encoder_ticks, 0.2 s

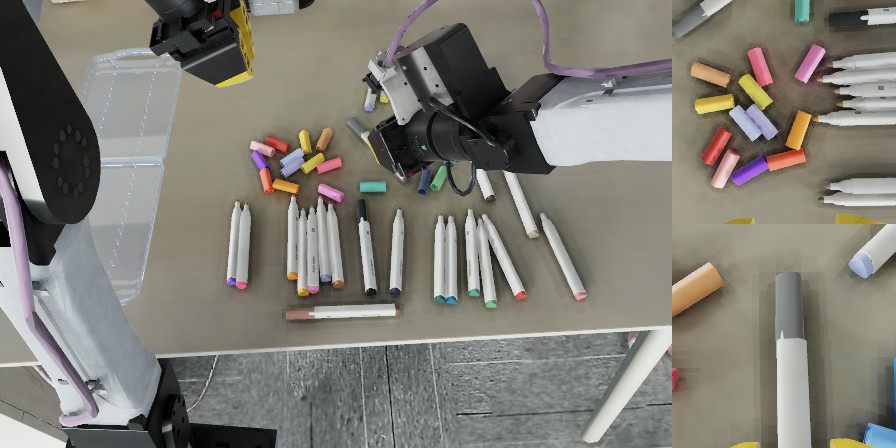R joints 49 126 85 -4 6 6, 389 105 55, 54 45 -71, 65 -76 1, 19. L joints 2 104 103 -87 25 84, 343 256 214, 6 -41 -91, -99 -13 0, 22. Camera -79 110 606, 52 8 -85, 8 -100 -4
2601,3483,3019,1999,2116,2114,19,2075,3235,3225,1063,2328,3006,22

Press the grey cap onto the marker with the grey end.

2617,3301,2889,1974,2128,2124,19,2075,3235,3225,1063,2328,3006,23
